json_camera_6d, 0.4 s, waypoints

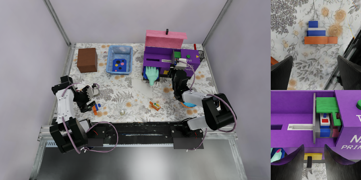R 255 -152 964, 8 -83 55, 100 7 -3, 34. L -289 85 900, 43 22 87, 41 81 -41, 82. Camera 940, 2 -47 -88
{"right": {"position": [0.255, -0.152, 0.964], "rotation": [0.020, -0.552, -0.834, 0.997, 0.074, -0.026], "gripper": 0.034}, "left": {"position": [-0.289, 0.085, 0.900], "rotation": [0.802, -0.539, -0.257, 0.413, 0.812, -0.412], "gripper": 0.082}}

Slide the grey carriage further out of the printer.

{"right": {"position": [0.256, -0.155, 0.959], "rotation": [0.025, -0.537, -0.843, 0.996, 0.081, -0.022], "gripper": 0.034}, "left": {"position": [-0.289, 0.085, 0.900], "rotation": [0.802, -0.539, -0.256, 0.414, 0.812, -0.412], "gripper": 0.081}}
